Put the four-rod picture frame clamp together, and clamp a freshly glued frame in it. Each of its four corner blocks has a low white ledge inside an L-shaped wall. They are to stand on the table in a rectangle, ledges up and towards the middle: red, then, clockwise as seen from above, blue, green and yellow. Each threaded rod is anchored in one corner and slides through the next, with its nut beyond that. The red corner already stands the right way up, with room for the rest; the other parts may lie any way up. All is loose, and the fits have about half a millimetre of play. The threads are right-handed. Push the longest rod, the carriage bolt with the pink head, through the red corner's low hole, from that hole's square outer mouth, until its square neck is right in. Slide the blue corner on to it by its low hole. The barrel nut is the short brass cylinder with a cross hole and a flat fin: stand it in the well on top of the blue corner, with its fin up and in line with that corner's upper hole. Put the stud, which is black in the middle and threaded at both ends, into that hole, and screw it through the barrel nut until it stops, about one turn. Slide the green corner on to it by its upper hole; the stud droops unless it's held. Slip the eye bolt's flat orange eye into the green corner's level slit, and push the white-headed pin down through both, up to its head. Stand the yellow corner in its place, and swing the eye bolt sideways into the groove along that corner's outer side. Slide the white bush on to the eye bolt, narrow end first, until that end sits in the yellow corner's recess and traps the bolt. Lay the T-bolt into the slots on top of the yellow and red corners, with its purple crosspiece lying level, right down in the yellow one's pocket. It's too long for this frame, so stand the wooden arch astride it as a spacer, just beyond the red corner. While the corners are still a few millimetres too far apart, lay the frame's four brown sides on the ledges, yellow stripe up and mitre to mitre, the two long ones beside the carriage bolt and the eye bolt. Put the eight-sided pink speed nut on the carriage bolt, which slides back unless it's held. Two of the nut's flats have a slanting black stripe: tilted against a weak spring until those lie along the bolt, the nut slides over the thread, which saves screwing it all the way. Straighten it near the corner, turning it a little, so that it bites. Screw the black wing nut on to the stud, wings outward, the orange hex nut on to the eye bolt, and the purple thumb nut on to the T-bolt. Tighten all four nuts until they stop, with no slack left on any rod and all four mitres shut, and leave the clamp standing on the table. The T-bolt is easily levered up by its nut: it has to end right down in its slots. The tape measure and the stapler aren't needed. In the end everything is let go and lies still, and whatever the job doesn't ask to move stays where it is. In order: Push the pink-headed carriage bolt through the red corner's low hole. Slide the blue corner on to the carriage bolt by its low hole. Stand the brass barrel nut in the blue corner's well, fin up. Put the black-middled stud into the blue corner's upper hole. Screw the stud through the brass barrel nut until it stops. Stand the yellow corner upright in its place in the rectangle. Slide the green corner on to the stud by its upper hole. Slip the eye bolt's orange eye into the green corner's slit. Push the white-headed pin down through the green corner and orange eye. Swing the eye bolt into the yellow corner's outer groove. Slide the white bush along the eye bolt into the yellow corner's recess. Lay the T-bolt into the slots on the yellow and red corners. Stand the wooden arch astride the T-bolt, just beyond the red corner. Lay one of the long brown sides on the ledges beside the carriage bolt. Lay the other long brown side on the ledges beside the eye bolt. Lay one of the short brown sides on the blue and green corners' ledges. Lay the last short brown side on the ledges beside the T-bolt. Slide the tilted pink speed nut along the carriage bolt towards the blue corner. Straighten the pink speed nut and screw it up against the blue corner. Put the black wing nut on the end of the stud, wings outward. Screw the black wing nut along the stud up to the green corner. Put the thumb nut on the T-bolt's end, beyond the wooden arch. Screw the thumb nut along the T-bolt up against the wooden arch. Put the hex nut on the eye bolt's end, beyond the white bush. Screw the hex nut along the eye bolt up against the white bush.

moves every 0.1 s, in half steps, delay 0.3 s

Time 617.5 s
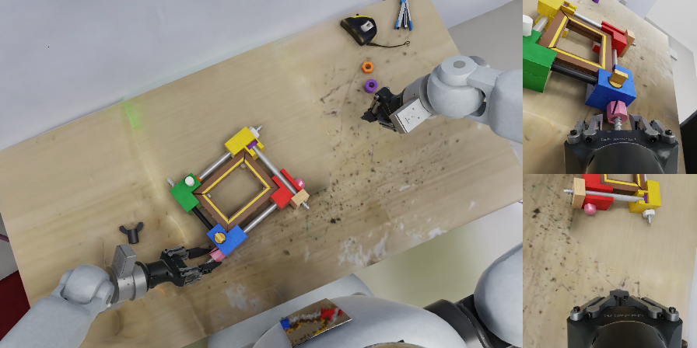C578 R556779341465593514444467576000e650665288 L476806268580555526556449435043e397693195

L504496502493500495500e506512500
L500502504
L499502502500500500495
L500502500500500500495
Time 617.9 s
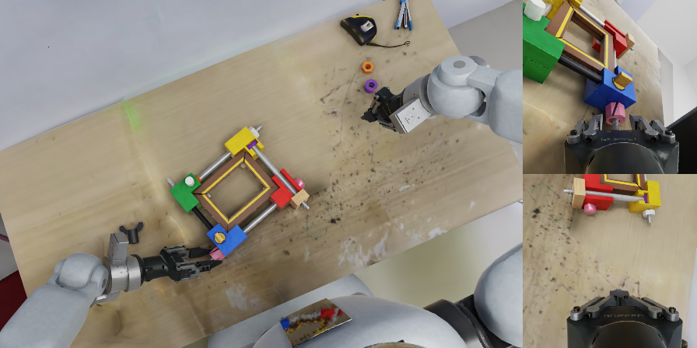C578 R556779341465593514444467576000e650665288 L477805268585549519550435443043e399697199

L499502502500500500490
L499502502500500500490
L499500502500500500490
L501500503500500500491
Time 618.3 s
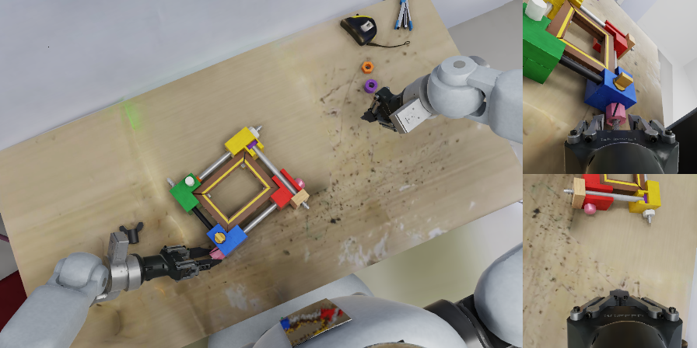C578 R556779341465593514444467576000e650665288 L477805268585549519550435443037e399697199

L501500503500500500493
L501500503502500501495
L501500503502500501495
L506496500507500505505
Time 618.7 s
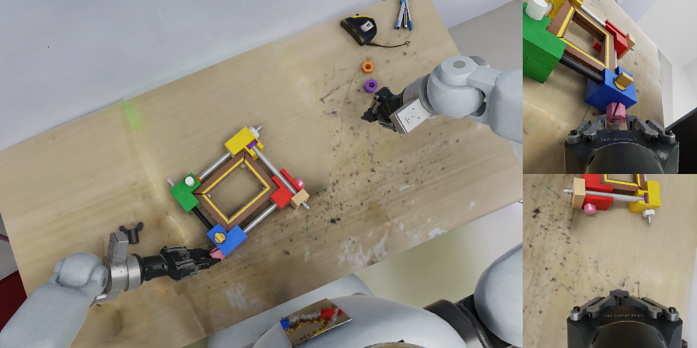C578 R556779341465593514444467576000e650665288 L477805268585549519550434443030e399697199

L512492498511500509500
L514492497519500517500
L514492497527502520500
L516492498527502520500
